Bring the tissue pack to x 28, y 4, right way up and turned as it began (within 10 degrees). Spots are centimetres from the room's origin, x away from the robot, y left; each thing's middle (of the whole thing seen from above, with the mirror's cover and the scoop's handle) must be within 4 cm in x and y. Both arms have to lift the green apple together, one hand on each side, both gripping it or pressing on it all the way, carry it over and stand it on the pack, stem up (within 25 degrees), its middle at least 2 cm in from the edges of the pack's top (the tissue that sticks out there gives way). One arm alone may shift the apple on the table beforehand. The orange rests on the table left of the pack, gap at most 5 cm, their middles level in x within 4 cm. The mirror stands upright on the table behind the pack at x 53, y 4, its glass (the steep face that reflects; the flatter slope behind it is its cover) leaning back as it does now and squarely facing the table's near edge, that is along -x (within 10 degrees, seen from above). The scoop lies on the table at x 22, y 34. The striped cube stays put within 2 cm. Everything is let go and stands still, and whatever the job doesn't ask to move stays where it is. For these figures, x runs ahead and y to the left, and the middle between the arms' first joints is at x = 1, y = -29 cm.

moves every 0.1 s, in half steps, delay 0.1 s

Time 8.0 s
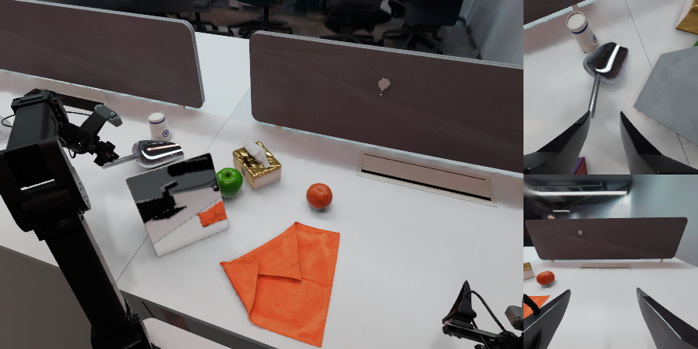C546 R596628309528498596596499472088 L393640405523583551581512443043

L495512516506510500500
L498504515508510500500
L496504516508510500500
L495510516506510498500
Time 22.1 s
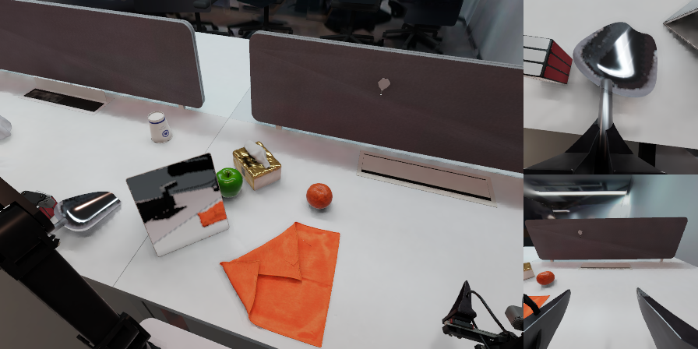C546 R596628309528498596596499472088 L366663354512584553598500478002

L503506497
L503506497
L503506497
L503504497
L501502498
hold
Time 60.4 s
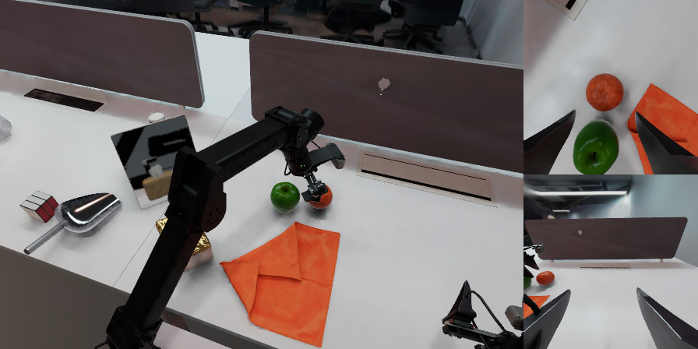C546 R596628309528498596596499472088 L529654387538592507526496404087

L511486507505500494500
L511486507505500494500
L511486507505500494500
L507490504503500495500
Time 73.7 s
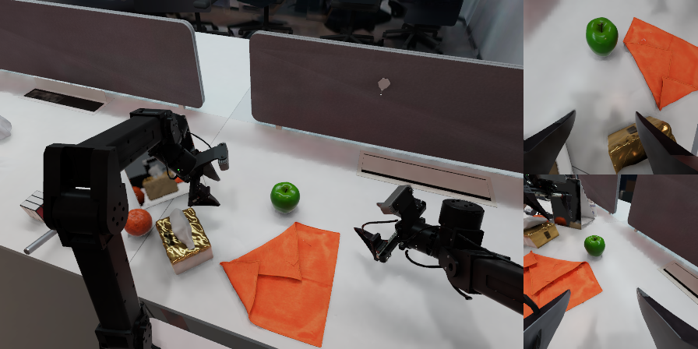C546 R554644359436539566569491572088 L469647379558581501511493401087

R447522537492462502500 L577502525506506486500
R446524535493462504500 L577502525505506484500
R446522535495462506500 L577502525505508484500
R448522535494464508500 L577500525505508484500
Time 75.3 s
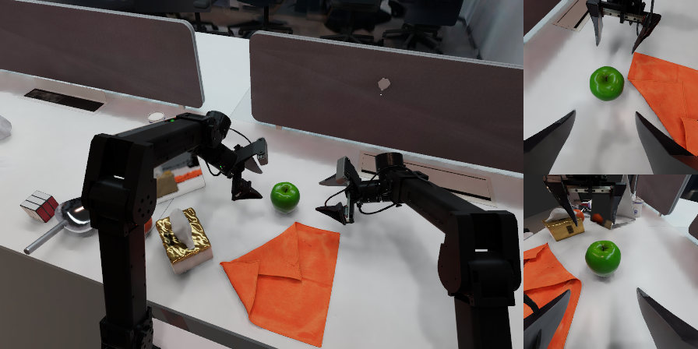C546 R531657384409538520521499598088 L494649386570571500502497400087

R485496498496490507500
R484496496495490506500
R488492493495492506500
R490492488495494506500
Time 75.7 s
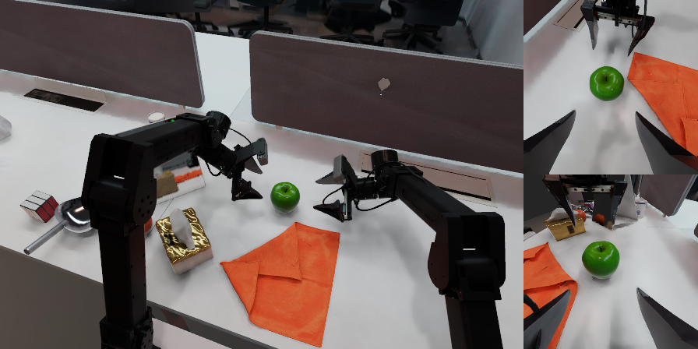C546 R530658386409537516518500598088 L494649386570571500502497400087

R492490488496496507500
R493490490498496507500
R493490492498496507500
R493488492499496504500
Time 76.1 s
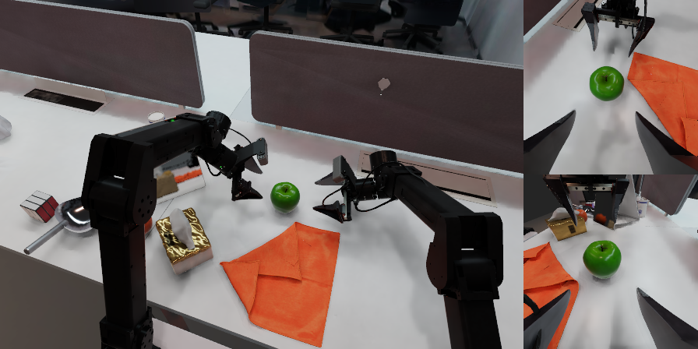C546 R530659385408537515517501599088 L494649386570571500502497400087

R496490493
R496494495
R499494498
R500494500
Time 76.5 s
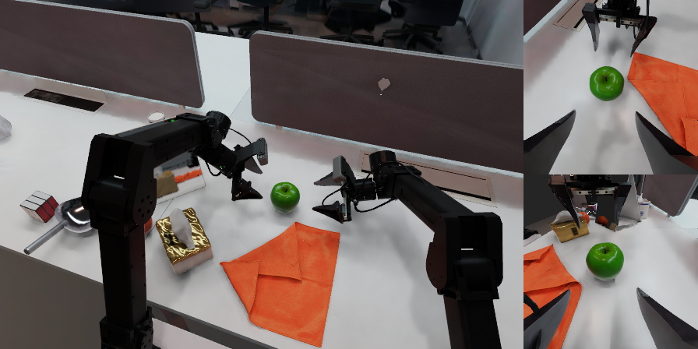C546 R529658385408536514516502599088 L494649386570571500502497400087

R500496500
hold
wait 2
R476502503 L518516503
R454508506 L537534503
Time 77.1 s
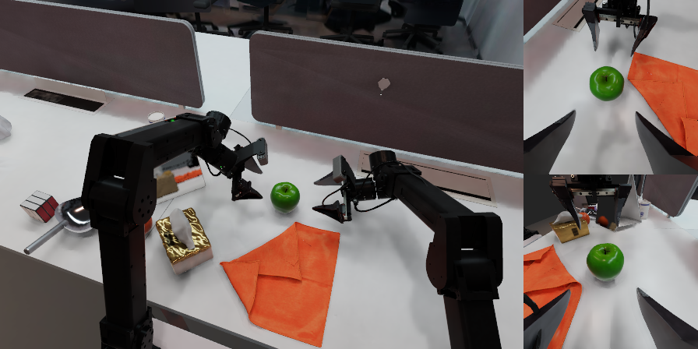C546 R529658385407535514515502599088 L495649386570571500502497400087

R438516508 L545546503
R440522514 L544546506
R457528515 L534540508
R467536514497506497500 L526534509
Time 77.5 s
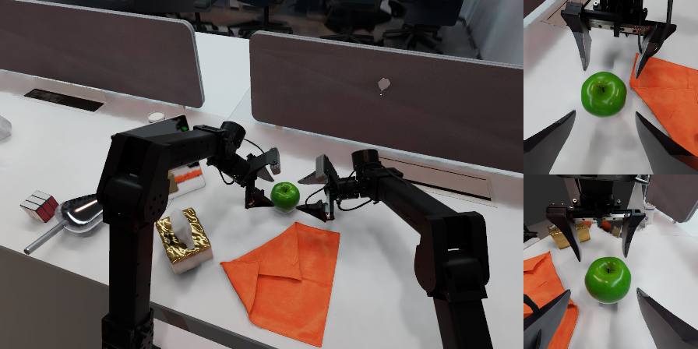C546 R516658385407534512513501599088 L504659385571571498501496400087

R479532513497506497500 L517526507
R485530511 L511520507
R494524508499504496472 L504510507501496504473
R499518509499504496472 L501504504501498504473
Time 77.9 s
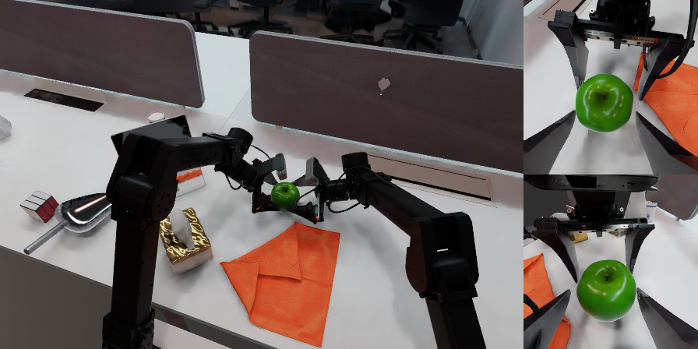C546 R512661386407534513514502599083 L507662386571571499502496400082

R502514506499502498483 L497502505501498504484
R502514506499502498483 L497502505501498504484
R502514506499504496483 L497502503501498504484
R501498504 L497484503
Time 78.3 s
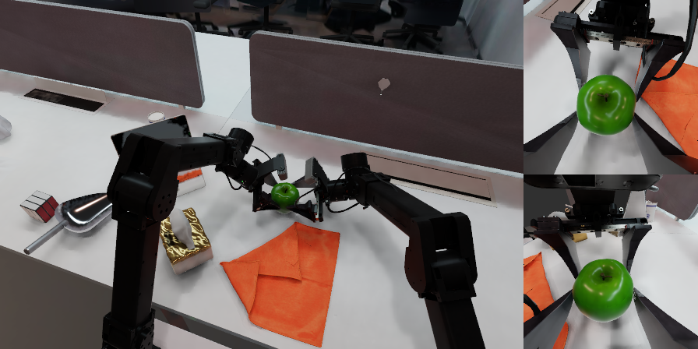C546 R512661386407534513514501599078 L507662386571571499502497400077

R501480504 L499468502
R502464506 L499454502
R504454505 L499442504
R503472503 L501460502
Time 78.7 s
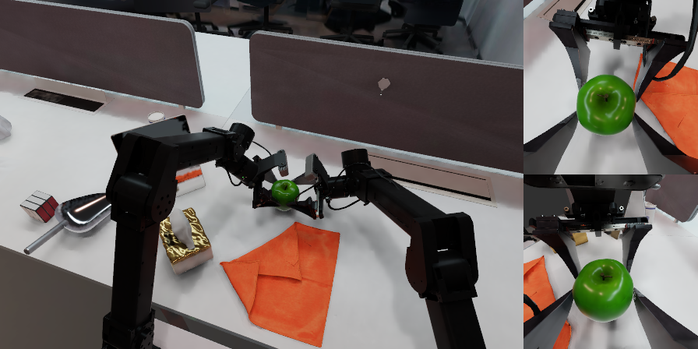C546 R512657387407534513514502599078 L506658386569573499502496400077

R503492503 L500480500
R503502503 L501490502
R503502503 L501490502
R503502503 L501490502
R503502503 L501490502
R503502503 L501490502
R503502503 L501492502
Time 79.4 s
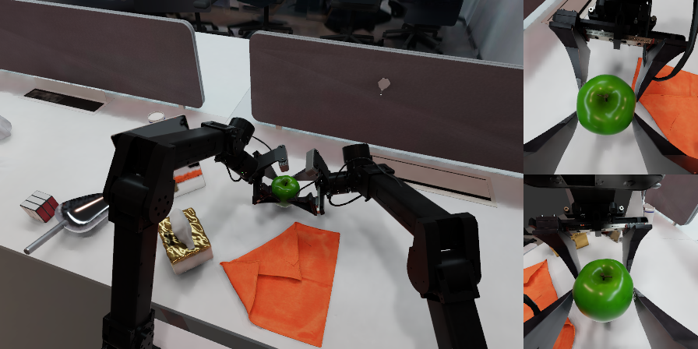C546 R512654387407534513514501599078 L506655386569572499502496400077

R503504503 L501494502
R501506504
R501506502
R502506501
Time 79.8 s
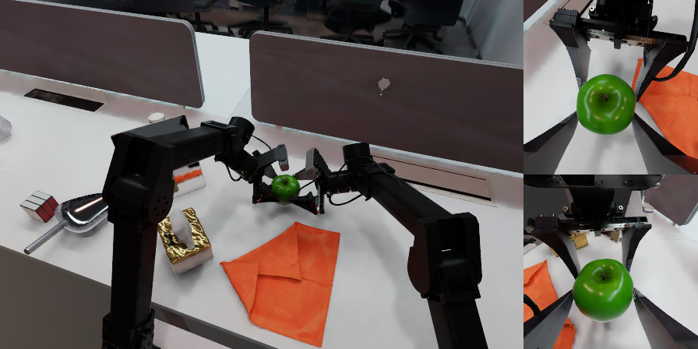C546 R512654387407535513515501599078 L506655387569573499503496400077

R501504502
R501504502
R502504501
R501504502
R488484495500500500490 L490476495
R478462490 L478456488501498498490
R459464481500496500490 L461458476
R446480475 L449474470499498498490
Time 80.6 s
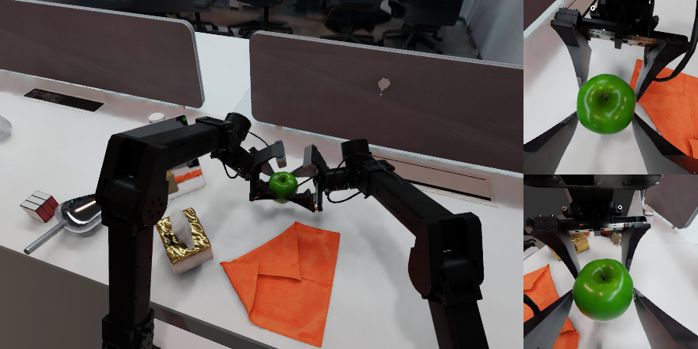C546 R509649386407534513514500599078 L503650385569573501504498400076

R438496469496494499490 L443490463
R439498471 L443490465499500496490
R441496470499496498490 L445488464501500496490
R441496470500496500490 L448488466501500496490
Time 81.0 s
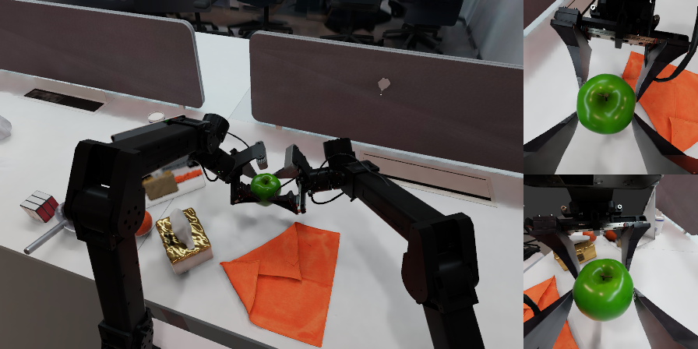C546 R497646380407535510511501599078 L492647380568573503508497400076

R441496472498496501490 L448488466501500496490
R441498470498496499490 L447488464498500494490
R441498470498496499490 L447488464498500494490
R443498469498496499490 L449486463498500494490
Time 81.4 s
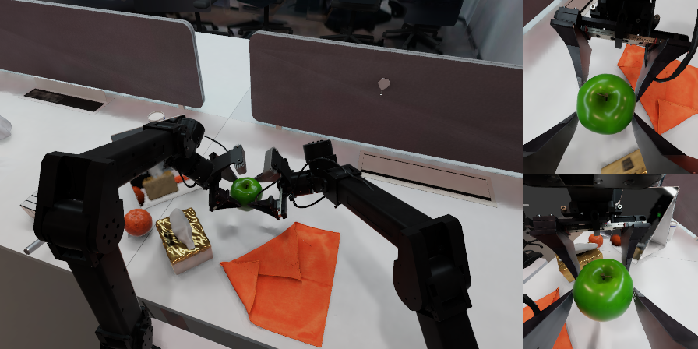C546 R484643374406535507507500600078 L478645373568573506512498401076

R443500469498496499490 L449488463498500494490
R441500470498496499490 L449488461498500492490
R441502470498494499490 L449488461498500492490
R441502470498494499490 L449488463498500492490
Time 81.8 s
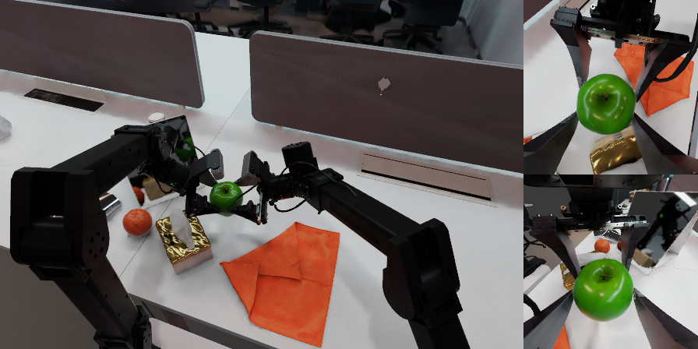C546 R474641369406535505505500600078 L468643368567574508514498401076

R440508468496494499490 L449494461498500492490
R440512466496494499490 L448496459498498492490
R440514468496494499490 L448498459498498492490
R443514469496494499490 L451498463498500492490
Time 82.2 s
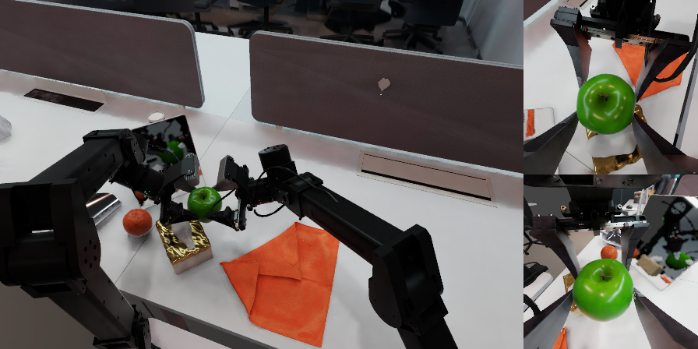C546 R462640363406535502502499600078 L456642362567573511517499402076

R465516481495496497490 L475498474498502492490
R471516482495496497490 L480498475498502492490
R469518480495496497490 L478498475498500492490
R466520477493496498490 L475500472498500492490
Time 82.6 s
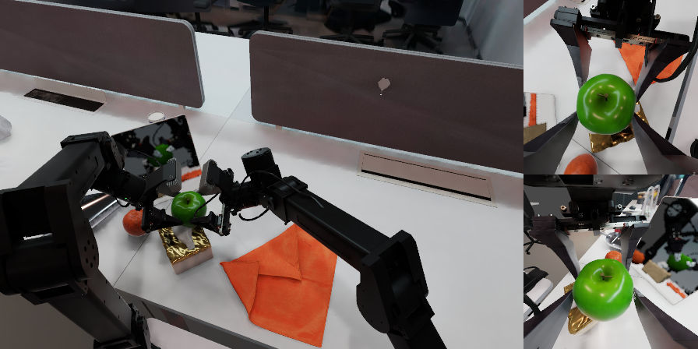C546 R454640360406535500500498600078 L448641359567573513519500402076

R478520484493496498490 L487500479498502492490
R486526490493498498490 L495506485498502492490
R491532490493498498490 L500512485497502490490
R493536492493498498490 L500514487497502490490
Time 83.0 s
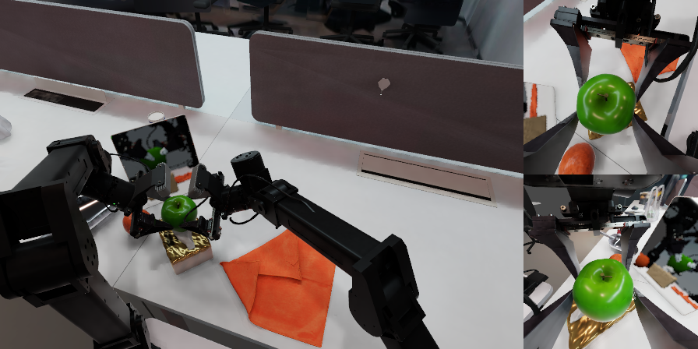C546 R449641358406535499498498600078 L443642356566573514521500402076

R494534494493498498490 L503514489498502492490
R494532495495498497490 L505512490498502492490
R494532494495498497490 L503512489498502492490
R494532494495498497490 L503512489497504490490
